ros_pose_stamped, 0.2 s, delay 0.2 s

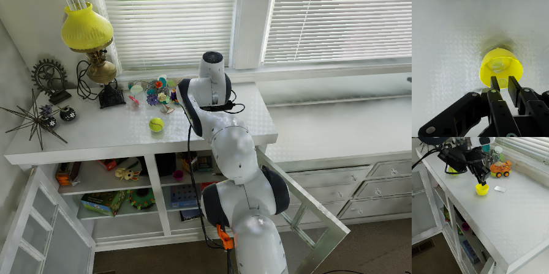R 798 -173 61, 33 -7 -94, 21 98 0, 18. Camera -16 192 793, 64 -29 -71, -41 -91 1
pose: {position: {x: 0.7983, y: -0.1726, z: 0.0613}, orientation: {x: 0.105, y: 0.980, z: -0.017, w: 0.169}}
gripper: {position: 0.0178}

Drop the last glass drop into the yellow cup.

pose: {position: {x: 0.7994, y: -0.1714, z: 0.0498}, orientation: {x: 0.105, y: 0.980, z: -0.017, w: 0.169}}
gripper: {position: 0.0002}
